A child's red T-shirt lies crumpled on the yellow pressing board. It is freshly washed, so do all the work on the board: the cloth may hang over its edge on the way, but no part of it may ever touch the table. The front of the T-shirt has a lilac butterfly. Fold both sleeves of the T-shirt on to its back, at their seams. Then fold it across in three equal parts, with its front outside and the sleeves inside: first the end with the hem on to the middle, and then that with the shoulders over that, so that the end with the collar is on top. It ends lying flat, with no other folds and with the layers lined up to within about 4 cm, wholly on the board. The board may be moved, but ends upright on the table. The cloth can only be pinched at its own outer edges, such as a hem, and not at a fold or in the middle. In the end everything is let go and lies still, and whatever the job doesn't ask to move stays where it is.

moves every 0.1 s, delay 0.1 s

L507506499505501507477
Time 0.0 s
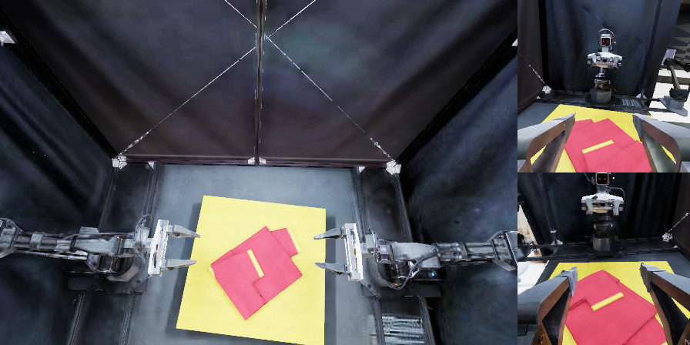C563 R542702290400498503503503600063 L463705292600500498502509600063

L514512499511502514477
L523517498517504523488
L528520499521506527500
L531522498523509530500
L531522496522511531500
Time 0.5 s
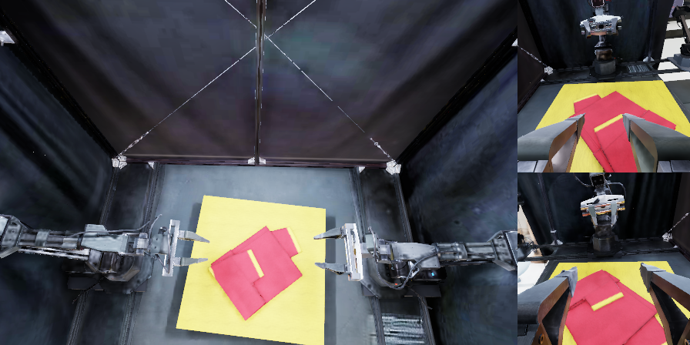C563 R542702290400498503503503600063 L470714292595531498507486599041

L531523495518513531500
L532522497519514530500
L532522497518516530500
L531523497517517530500
L531524496515519530500
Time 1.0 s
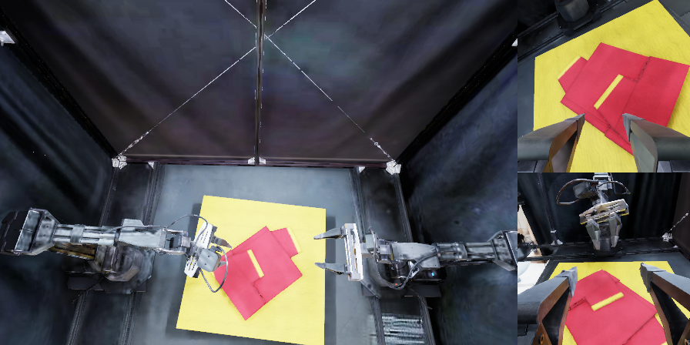C563 R542702290400498503503503600063 L483728292567574497539469587041

L531524495514521530500
L530526494511522530500
L530527494509523530500
L527528495507522527500
L525527494505520525500
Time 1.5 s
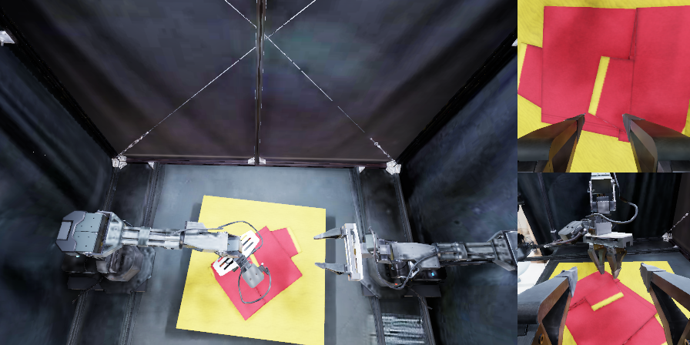C563 R542702290400498503503503600063 L496744292521598499576484562041

L519518493503515517500
L513509494501510510500
L509498494500506503500
L505492496500503500500
L503488496500502498500
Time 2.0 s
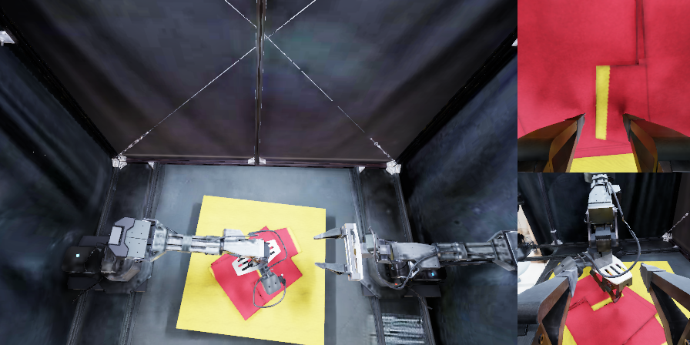C563 R542702290400498503503503600063 L502754292497600501587502549041

L503487495500503497500
L503488495499502497500
L503488495499502497500
L503489495499501497500
L501490496
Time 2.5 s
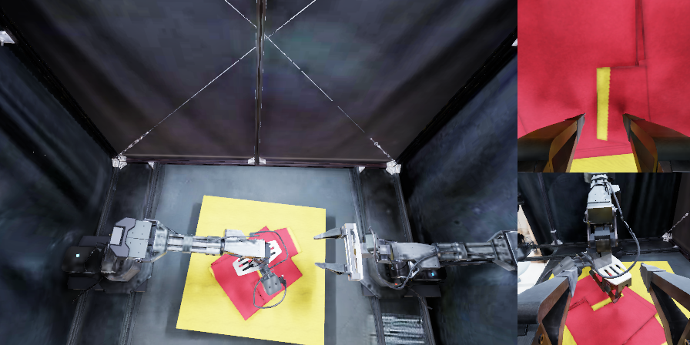C563 R542702290400498503503503600063 L502754291497600501588502548041

L501490498
L501493499
L500497500
hold
hold
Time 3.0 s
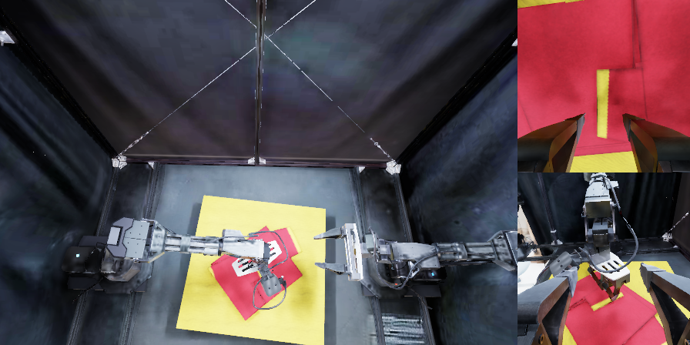C563 R542702290400498503503503600063 L503751291499600500588501547041

hold
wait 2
L500504500
L500507500500501501500
L499507501
L498510500
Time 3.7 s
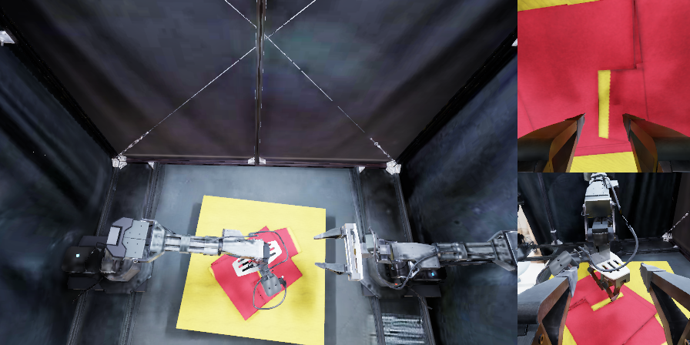C563 R542702290400498503503503600063 L503751291500600500588500547041

L498513500
L498513500
L498515500
L497516501
L497516500
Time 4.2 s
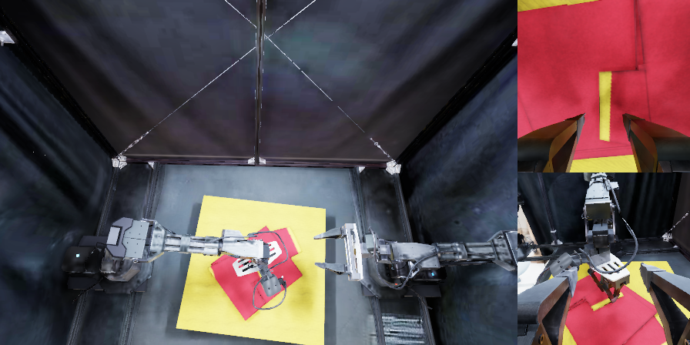C563 R542702290400498503503503600063 L503753291501600500589499546041

L497518500
L497519500
L497518501
L497519500501500503500
L496520501501500503500
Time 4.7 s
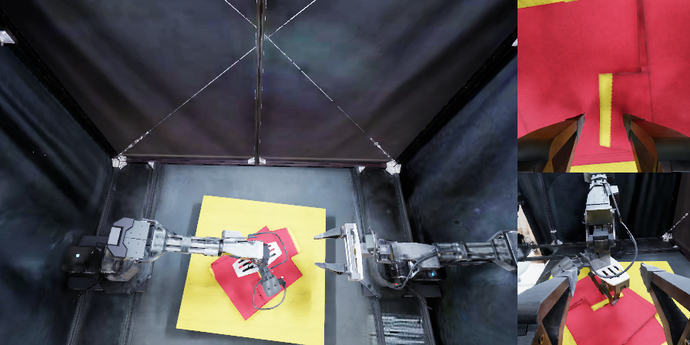C563 R542702290400498503503503600063 L503755291502600500589498546041

L497518501
L496518500500499503500
L500500500500500500500
L500500500
L499502501
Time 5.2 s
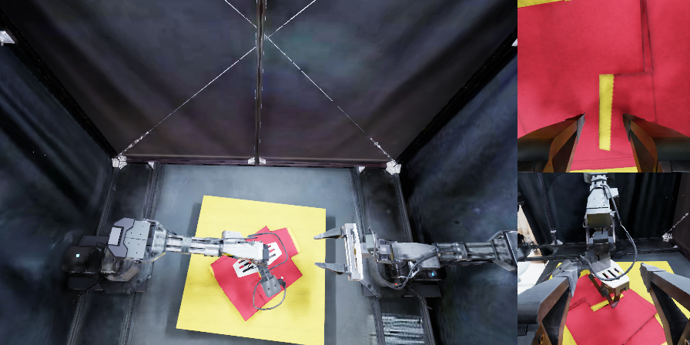C563 R542702290400498503503503600063 L504756291503600500589498546041

L500503500
L499502501500499501460
L500501500500500500460
L500501501500499500474
L500501501500499500490
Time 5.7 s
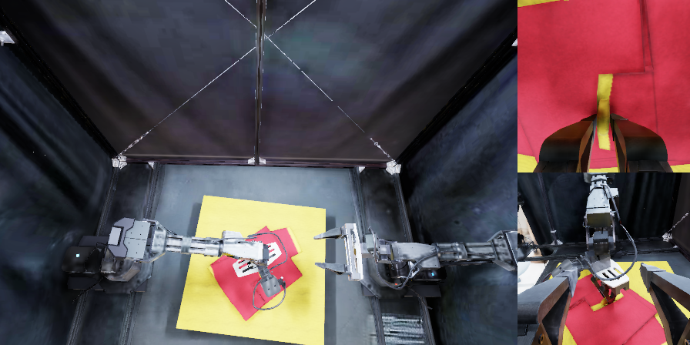C563 R542702290400498503503503600063 L504756291502600500589498546011

L500501501500500501490
L500501501500500501490
hold
hold
L499488499504499498490
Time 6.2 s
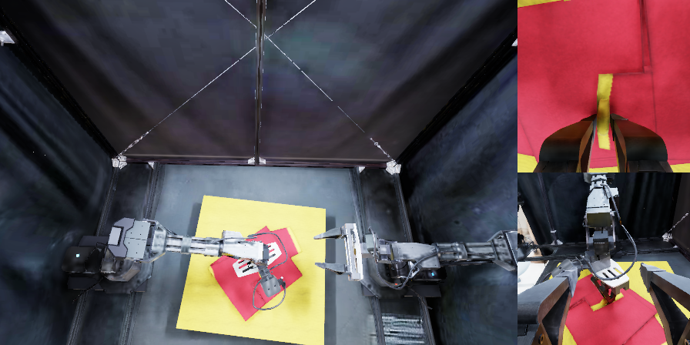C563 R542702290400498503503503600063 L504756291502600500589498546011

L496475499508498497490
L492458493512498494490
L488447487515498492490
L481447483515497490490
L474450480514497489490
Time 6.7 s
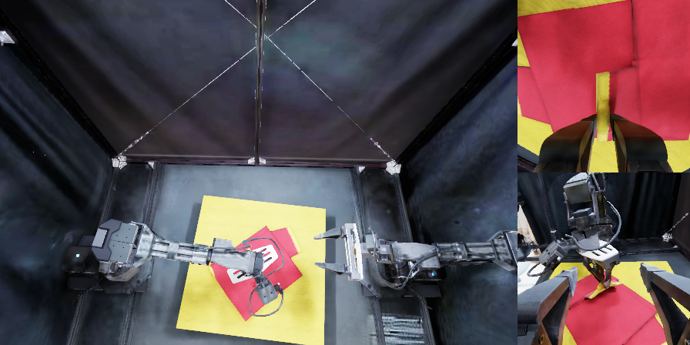C563 R542702290400498503503503600063 L501742288509598515586485548011

L467459477514497488490
L463466475514498488490
L459476471514498488490
L456482469513497487490
L454493468514497486490
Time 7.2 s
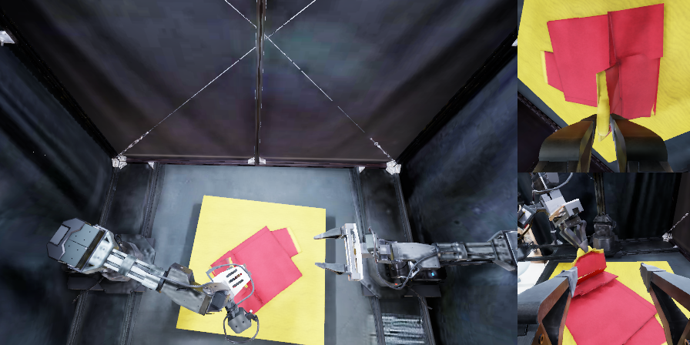C563 R542702290400498503503503600063 L486724276527590534578459547011

L454500469515497485490
L456512469515498485490
L458519471515499485490
L462529474514499486490
L465534476513499486490
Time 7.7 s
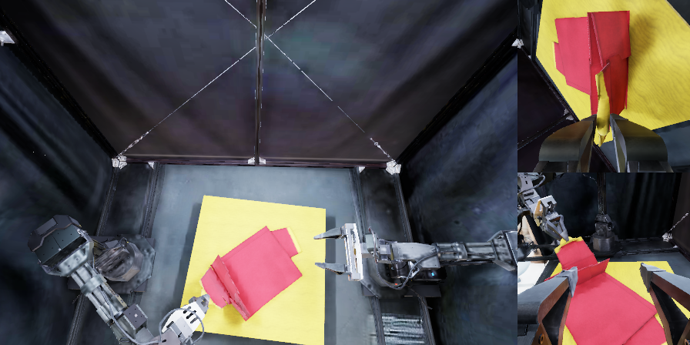C563 R542702290400498503503503600063 L466726261544574551562434542011

L471541480512499488490
L475544483511499490490
L481542489509499492490
L486539493508499493490
L491530497507499495490
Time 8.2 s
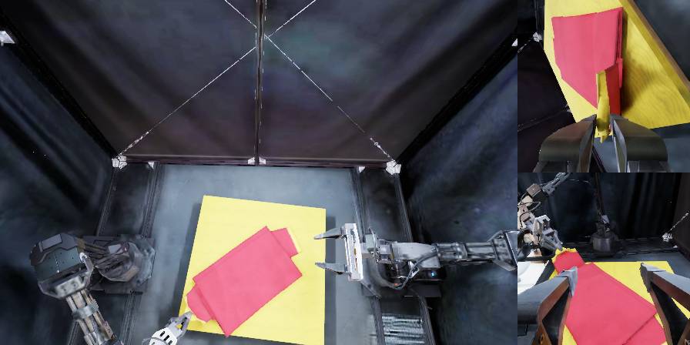C563 R542702290400498503503503600063 L454741251554560559549421536011

L494523498506500496490
L498514502505500497490
L499509503504500498490
L500506504504500499490
L500505503504500499490
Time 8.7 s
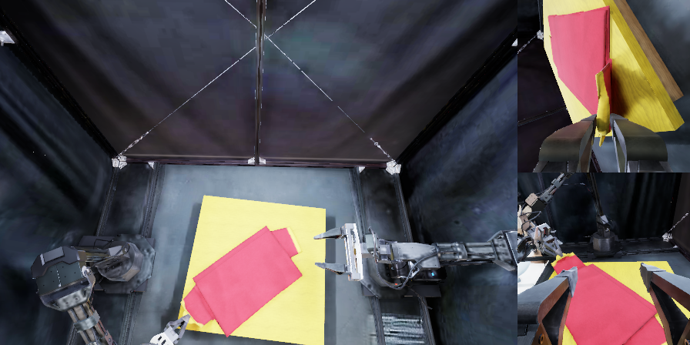C563 R542702290400498503503503600063 L452747250555556561546418534011

L500505503504501499490
L500504503504501499490
L500504503
L500503502
hold
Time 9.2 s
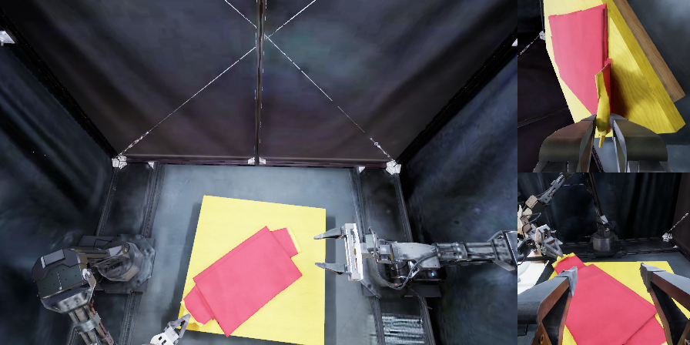C563 R542702290400498503503503600063 L452749250556554562545417532011

hold
hold
hold
R487508501503500492478 L500500500500500500530
R474516502507499483478 L500500500500500500530
R459522504511498474487 L492495494496500506522
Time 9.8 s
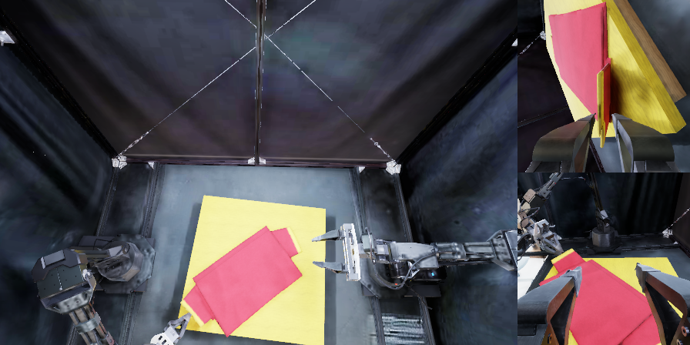C563 R540705290400504502502500600048 L452749251556554563545416531026

R450524506513498469500 L484491488491499511500
R445528506514495466500 L483477487487498513500
R443528505513492465500 L486466490484496513500
R442529504509491464500 L497462511481491511500
R442530504508490464500 L507463531479485510500
